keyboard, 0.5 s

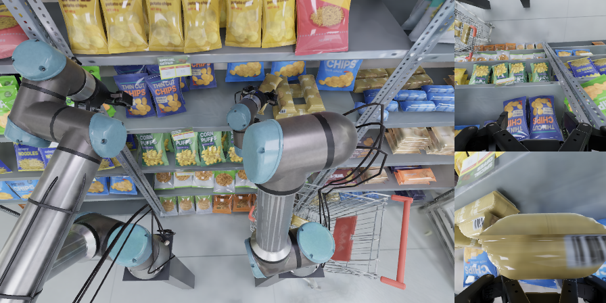R 164 730 763, 41 38 83, -89 -1 45, 60. L -343 569 521, 1 89 45, -100 1 1, 88. Camera 877, 1 85 53, 100 -1 0

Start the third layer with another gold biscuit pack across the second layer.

R> d67 w39 e24 x1
